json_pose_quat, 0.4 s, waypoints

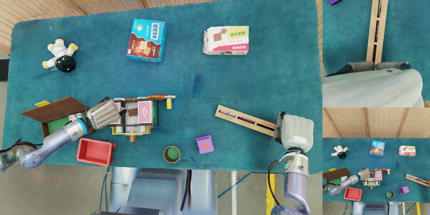R 354 -498 115, 12 30 -95, 97 -24 4, 0, tips -2 98 101, -19 116 134, -25 92 89, -46 87 89, -60 89 72. L 404 106 115, -10 18 -98, 35 -91 -21, 74, tips 31 85 127, 47 153 135, 43 85 81, 56 87 66, 71 88 55. Camera 342 -253 906, 10 19 -98, 1 -98 -19
{"right": {"position": [0.354, -0.498, 0.115], "rotation": [0.085, -0.774, -0.611, -0.142], "gripper": 0.000, "thumb": [-0.002, 0.098, 0.101], "index": [-0.019, 0.116, 0.134], "middle": [-0.025, 0.092, 0.089], "ring": [-0.046, 0.087, 0.089], "little": [-0.060, 0.089, 0.072]}, "left": {"position": [0.404, 0.106, 0.115], "rotation": [0.099, -0.978, -0.182, 0.033], "gripper": 0.074, "thumb": [0.031, 0.085, 0.127], "index": [0.047, 0.153, 0.135], "middle": [0.043, 0.085, 0.081], "ring": [0.056, 0.087, 0.066], "little": [0.071, 0.088, 0.055]}}

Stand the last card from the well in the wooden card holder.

{"right": {"position": [0.352, -0.499, 0.111], "rotation": [0.086, -0.774, -0.611, -0.141], "thumb": [-0.002, 0.098, 0.102]}, "left": {"rotation": [0.099, -0.978, -0.181, 0.033], "gripper": 0.080, "thumb": [0.031, 0.085, 0.126], "index": [0.047, 0.152, 0.135]}}
